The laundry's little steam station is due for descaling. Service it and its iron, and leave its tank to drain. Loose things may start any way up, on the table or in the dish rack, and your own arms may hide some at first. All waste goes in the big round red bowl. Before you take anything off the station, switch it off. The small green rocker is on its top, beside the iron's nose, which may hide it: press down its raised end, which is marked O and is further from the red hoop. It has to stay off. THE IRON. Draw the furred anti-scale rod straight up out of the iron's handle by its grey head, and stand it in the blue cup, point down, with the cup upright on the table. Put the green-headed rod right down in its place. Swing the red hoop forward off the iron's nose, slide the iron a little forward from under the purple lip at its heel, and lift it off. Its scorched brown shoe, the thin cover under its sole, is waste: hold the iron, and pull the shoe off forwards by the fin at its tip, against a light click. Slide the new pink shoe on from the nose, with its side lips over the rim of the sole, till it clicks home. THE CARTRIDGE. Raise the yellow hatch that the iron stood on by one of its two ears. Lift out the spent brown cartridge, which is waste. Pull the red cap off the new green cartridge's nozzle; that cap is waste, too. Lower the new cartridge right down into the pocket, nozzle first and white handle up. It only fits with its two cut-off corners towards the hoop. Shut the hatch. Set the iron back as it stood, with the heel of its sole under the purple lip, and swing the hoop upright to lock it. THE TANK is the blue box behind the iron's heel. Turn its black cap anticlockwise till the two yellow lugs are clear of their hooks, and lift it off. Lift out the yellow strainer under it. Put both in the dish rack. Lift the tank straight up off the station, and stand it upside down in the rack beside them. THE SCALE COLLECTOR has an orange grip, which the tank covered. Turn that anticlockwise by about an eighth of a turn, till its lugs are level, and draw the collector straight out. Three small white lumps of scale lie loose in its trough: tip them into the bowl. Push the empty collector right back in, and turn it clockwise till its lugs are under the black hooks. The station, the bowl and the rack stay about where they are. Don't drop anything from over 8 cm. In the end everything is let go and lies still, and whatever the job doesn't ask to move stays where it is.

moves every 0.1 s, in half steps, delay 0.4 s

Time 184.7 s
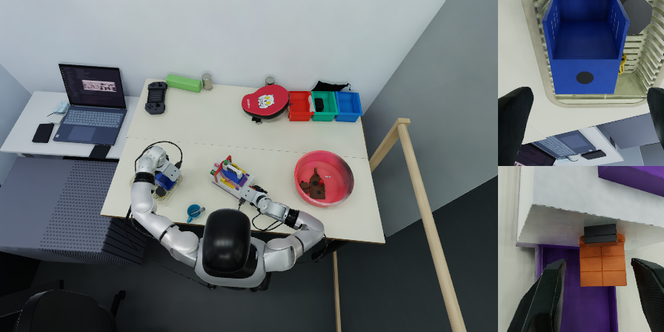C562 R510760362465567565551455573043e563722311 L416738373478597514451501413073e425694322

R512442476
R506428487
R503434494
R503446494
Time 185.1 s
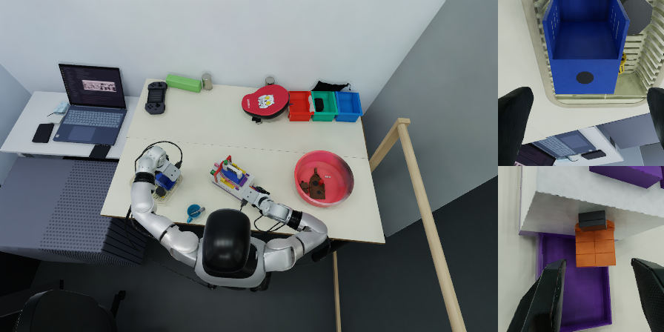C562 R513755358466567566551454573043e565719310 L416738373478597514451501413073e425694322

R505474497
R504490499e501484506
R504502501e502490502
R504502501
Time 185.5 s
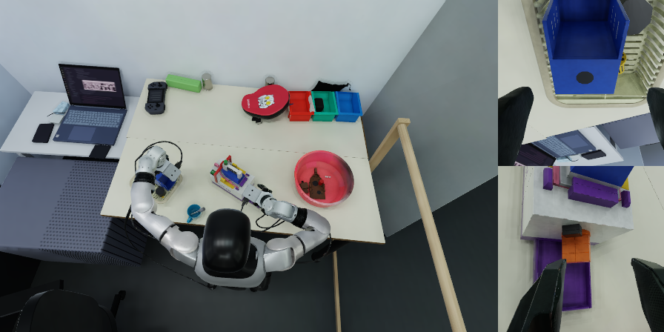C562 R513744357465566566551454573043e566716311 L416738373478597514451501413073e425694322

R502506500
R504504501
R504504501
hold
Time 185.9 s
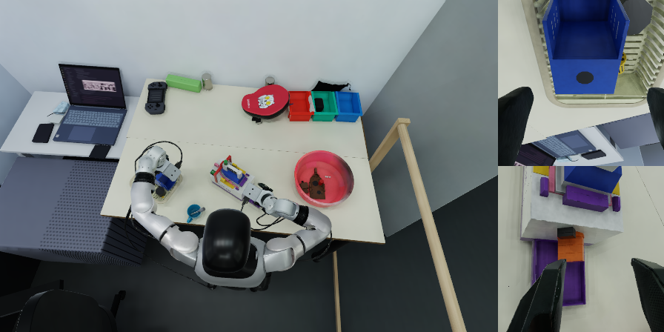C562 R514741356465567566550454573043e566713312 L416738373478597514451501413073e425694322

hold
hold
hold
hold
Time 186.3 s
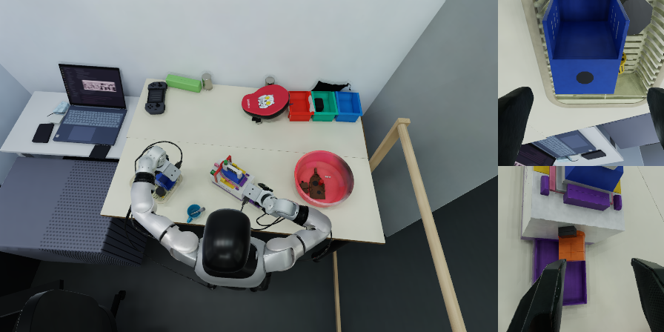C562 R514742356466567566551454573043e566713312 L416738373478597514451501413073e425694322

hold
hold
hold
hold
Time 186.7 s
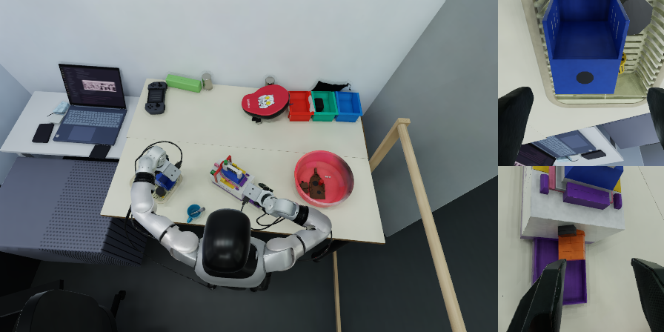C562 R514742356466567566551454573043e566713312 L416738373478597514451501413073e425694322

hold
hold
hold
hold
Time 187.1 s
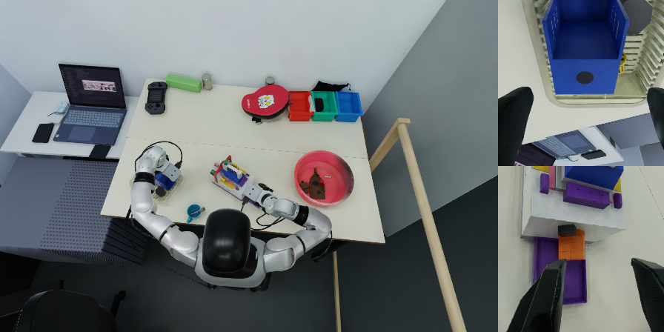C562 R514742356466567566551454573043e566713312 L416738373478597514451501413073e425694322

hold
hold
hold
hold
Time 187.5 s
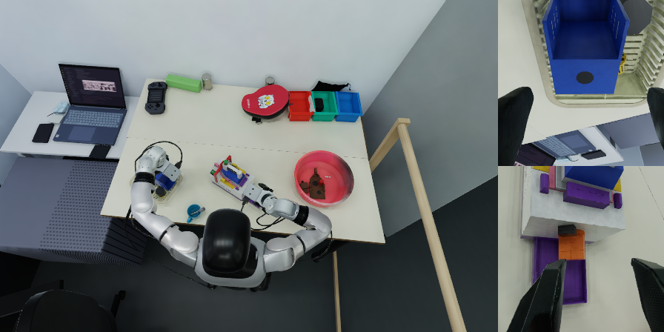C562 R514742356466567566551454573043e566713312 L416738373478597514451501413073e425694322

done
